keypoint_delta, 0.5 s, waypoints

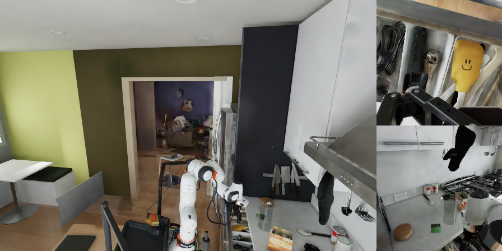R 408 1116 1327, 4 100 0, -7 1 100, 90. Camera 1117, 0 22 97, 100 0 0

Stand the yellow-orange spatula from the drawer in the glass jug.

R494585523499500502504499502
